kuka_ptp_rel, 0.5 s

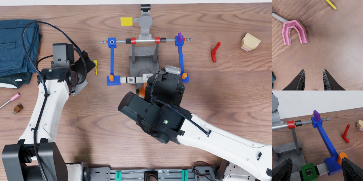R joints 61 88 69 -46 67 59, 293 -46 250, 89 -31 -34, -31 -95 6, 59. L joints 1 87 61 -41 -6 46, 344 281 118, 38 13 -92, -61 -71 -35, 21. Camera 22 55 891, 33 0 -94, -1 -100 0

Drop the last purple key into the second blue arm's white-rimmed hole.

R: PTP_REL {A1 0.02, A2 -0.04, A3 0.04, A4 -0.12, A5 -0.08, A6 -0.26}
R: GRIP(59.6)
L: PTP_REL {A1 0.43, A2 1.80, A3 -10.57, A4 2.65, A5 -14.88, A6 29.91}
L: GRIP(27.7)
